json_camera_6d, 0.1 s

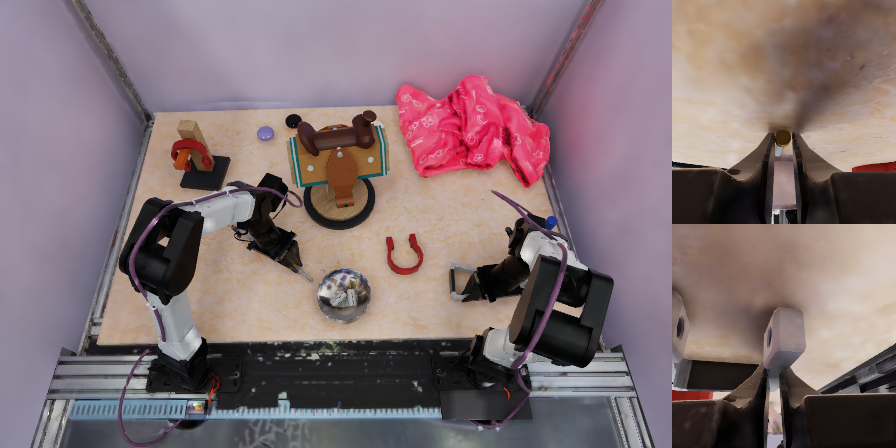R 304 167 969, -19 51 84, 19 86 -48, 8. L -102 100 1024, 26 58 77, 56 -74 38, 12. Camera 951, -3 -49 -87
{"right": {"position": [0.304, 0.167, 0.969], "rotation": [0.963, -0.068, 0.259, 0.189, 0.858, -0.478], "gripper": 0.008}, "left": {"position": [-0.102, 0.100, 1.024], "rotation": [-0.788, -0.336, 0.516, 0.561, -0.738, 0.375], "gripper": 0.012}}

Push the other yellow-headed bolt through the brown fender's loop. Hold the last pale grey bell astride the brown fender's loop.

{"right": {"position": [0.304, 0.160, 0.957], "rotation": [0.963, -0.068, 0.260, 0.189, 0.858, -0.477], "gripper": 0.000}, "left": {"position": [-0.105, 0.096, 1.012], "rotation": [-0.793, -0.336, 0.509, 0.560, -0.732, 0.389], "gripper": 0.000}}
